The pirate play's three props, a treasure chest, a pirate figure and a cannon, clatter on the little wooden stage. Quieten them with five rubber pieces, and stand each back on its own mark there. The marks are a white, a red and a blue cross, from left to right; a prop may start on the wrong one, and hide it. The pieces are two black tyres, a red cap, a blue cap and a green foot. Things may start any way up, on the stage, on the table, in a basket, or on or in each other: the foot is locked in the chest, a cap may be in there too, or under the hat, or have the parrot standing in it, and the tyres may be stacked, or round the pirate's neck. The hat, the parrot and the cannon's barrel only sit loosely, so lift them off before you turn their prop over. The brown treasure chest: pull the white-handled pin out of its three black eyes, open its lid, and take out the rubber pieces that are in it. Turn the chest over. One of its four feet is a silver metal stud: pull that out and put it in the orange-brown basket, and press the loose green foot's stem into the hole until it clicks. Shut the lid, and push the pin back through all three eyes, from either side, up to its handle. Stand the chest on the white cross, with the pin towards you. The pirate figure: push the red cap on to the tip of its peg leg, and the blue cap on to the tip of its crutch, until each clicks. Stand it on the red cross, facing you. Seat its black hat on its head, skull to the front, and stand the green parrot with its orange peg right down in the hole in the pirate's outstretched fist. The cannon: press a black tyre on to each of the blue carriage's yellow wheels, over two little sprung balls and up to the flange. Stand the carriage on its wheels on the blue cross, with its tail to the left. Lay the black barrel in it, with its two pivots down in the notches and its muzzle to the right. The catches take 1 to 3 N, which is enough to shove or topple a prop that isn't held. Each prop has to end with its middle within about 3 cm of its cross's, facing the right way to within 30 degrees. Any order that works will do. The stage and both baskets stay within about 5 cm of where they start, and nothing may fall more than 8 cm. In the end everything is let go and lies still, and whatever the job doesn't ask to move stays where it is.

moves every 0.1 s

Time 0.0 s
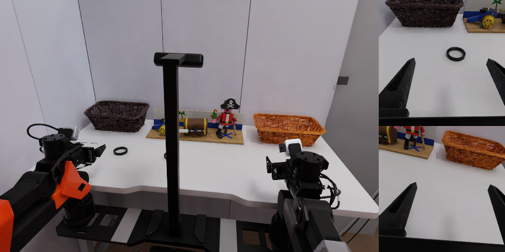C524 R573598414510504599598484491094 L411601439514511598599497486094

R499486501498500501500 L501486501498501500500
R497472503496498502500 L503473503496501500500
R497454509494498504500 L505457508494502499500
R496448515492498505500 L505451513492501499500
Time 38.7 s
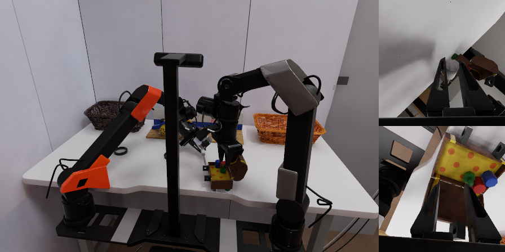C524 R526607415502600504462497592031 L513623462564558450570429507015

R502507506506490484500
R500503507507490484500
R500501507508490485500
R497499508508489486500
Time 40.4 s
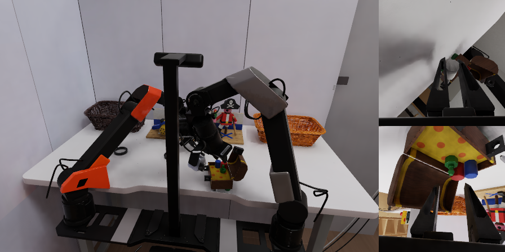C524 R525609423536586536432498573031 L513623462564558450570429507015

R505513503
R504511502499501499500
R503509502
R502509502
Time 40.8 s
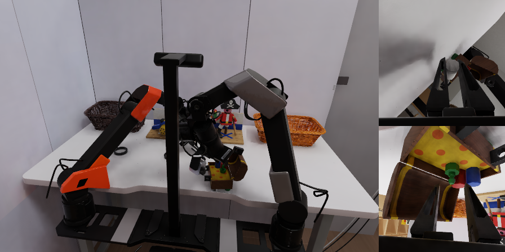C524 R526613424537586536432498574031 L513623462564558450570429507015

R502507502
R503507501
R502507501
R502508502
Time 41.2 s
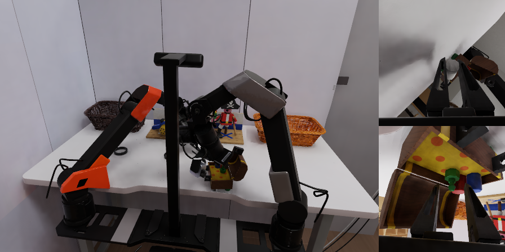C524 R527615424537586536432499574031 L513623462564558450570429507015

R502505502
R502502501500500499469
R501501500500500500469
R501501500500500500482
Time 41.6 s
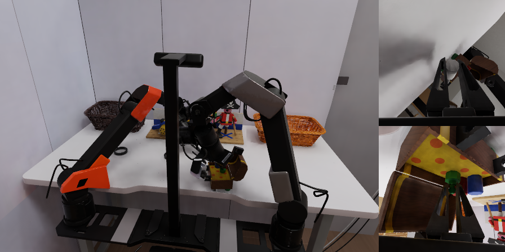C524 R527616425537586536432499574009 L513623462564558450570429507015

R501501500500500500492
R500501500500500500492
R500501500500500500492
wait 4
R500489500
R500479500
R499472500499502502492
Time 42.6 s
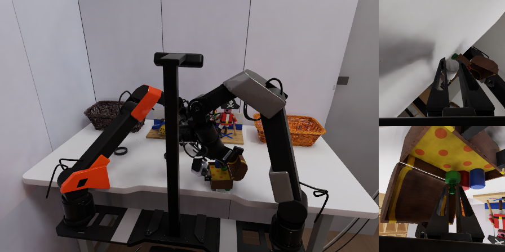C524 R528613424539585535432501574009 L513623462564558450570429507015

R498473500499504505492
R498481501496508510492
R498488500494511514492
R497491501494513516492
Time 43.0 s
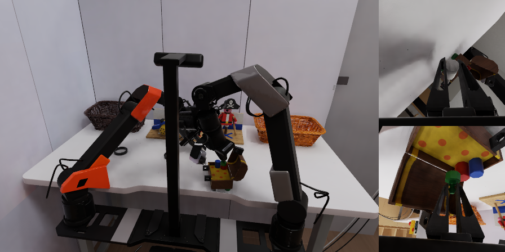C524 R527608424532592524441500581009 L513623462564558450570429507015

R495492501495513516492
R494492503496513516492
R494493503496513516492
R492492504496513517492
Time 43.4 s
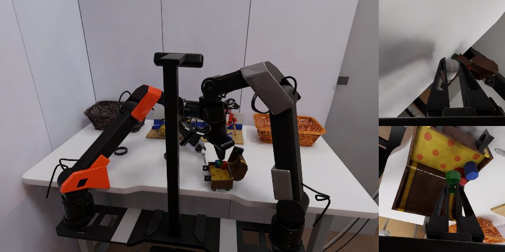C524 R525607424516598512457496590009 L513623462564558450570429507015

R492491505497512517492
R492491506497512517492
R492490507497513517492
R493490508497513517492
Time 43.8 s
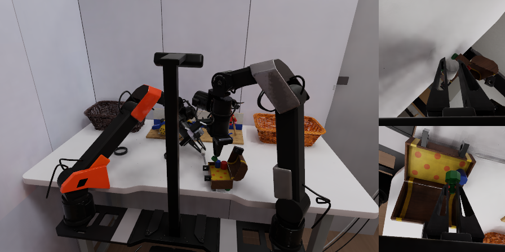C524 R521606427494600506474493596009 L513623462564558450570429507015

R494490509498512517492
R495489510499512517492
R495489511499512517492
R496489513499513517492
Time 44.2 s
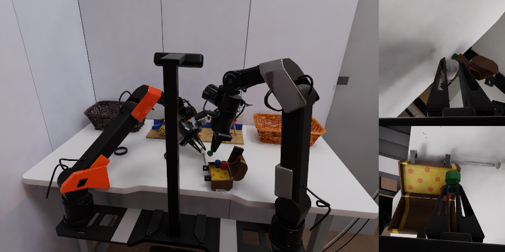C524 R518603431472596505492492599009 L513623462564558450570429507015

R497489515500513517492
R499489517501513517492
R500489517501512516492
R504490519501513516492
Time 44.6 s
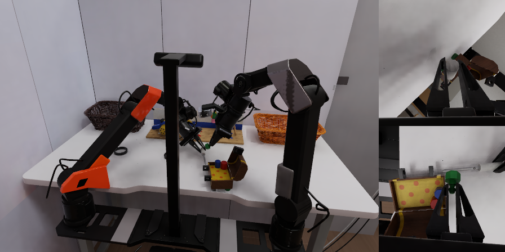C524 R517601438453587511511493599009 L513623462564558450570429507015

R506491520501513516492
R510493521502514515492
R512495522502514515492
R517498522503515514492
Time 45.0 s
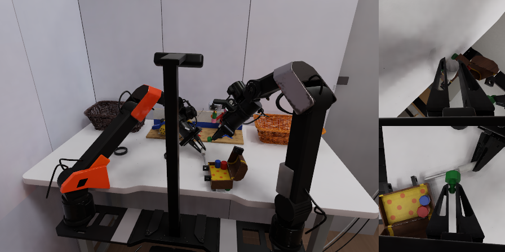C524 R520599447439575523531496595009 L513623462564558450570429507015

R520500522503516513492
R525504520504516513492
R529507520505516512492
R520506511502510506492
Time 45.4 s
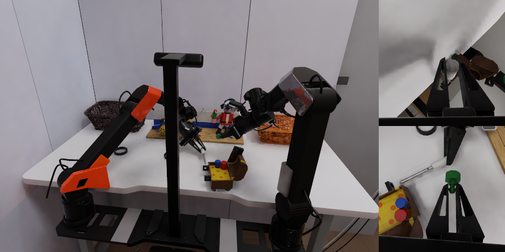C524 R530602456434564540551498586009 L513623462564558450570429507015

R519508508502509505492
R523510510504511507492
R525513509502512506492
R524517505502511505492
